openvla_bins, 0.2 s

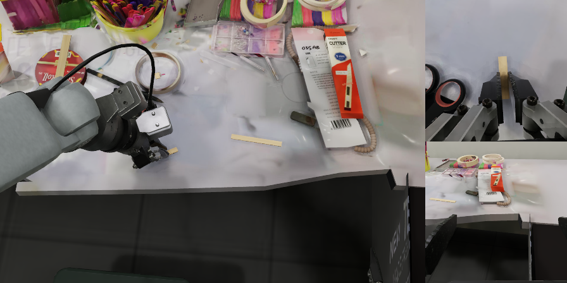R 286 156 991, -7 -76 64, 100 -5 5, 100. L -87 20 1184, 38 20 90, 40 85 -35, 8. Camera 1113, 0 -38 -92

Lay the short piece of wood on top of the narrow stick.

128 128 128 128 128 128 255 140 121 116 128 128 130 8
